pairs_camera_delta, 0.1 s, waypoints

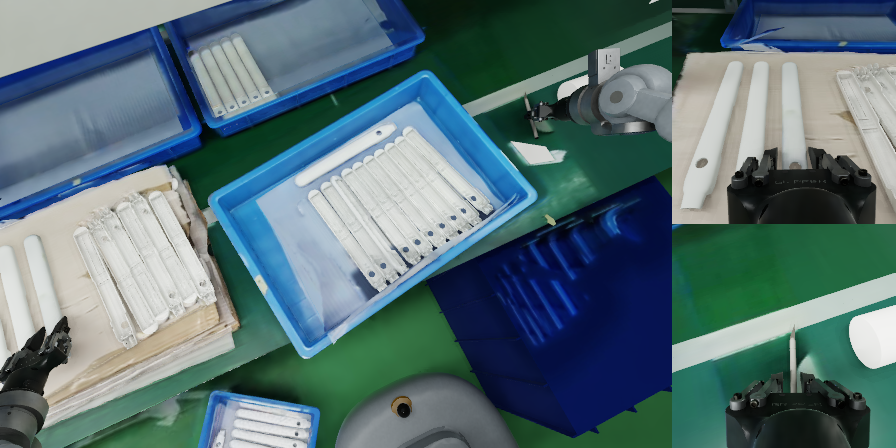R 467 -259 870, -3 -19 98, 100 -7 2, 21. L -517 185 665, -35 -41 84, 88 -46 14, 38. Camera 760, -1 -32 -95

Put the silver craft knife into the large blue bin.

R: position x=+2 y=+5 z=+4 rotation rx=-0.3 ry=+0.4 rz=-0.4 grip=-1 | L: position x=+2 y=-3 z=-35 rotation rx=-0.3 ry=-0.5 rz=+0.0 grip=+3
